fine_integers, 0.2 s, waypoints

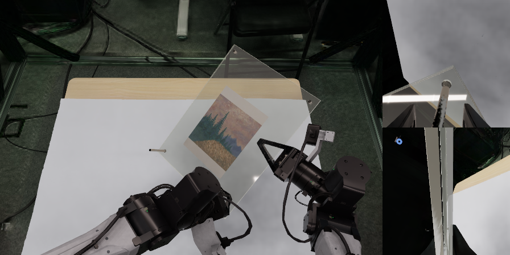R 317 -172 223, 72 69 -8, 33 -45 -83, 5. L 211 -74 151, 37 -56 -74, -11 77 -63, 41. Camera -4 -15 849, 50 1 -86, 0 -100 -1
31680,-17171,22314,-17532,1960,-10409,510,21092,-7434,15130,-3301,26425,-9203,4125

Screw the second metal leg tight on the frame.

32732,-18563,22580,-17933,1717,-12050,0,20657,-6939,15133,-3815,26577,-9185,4150
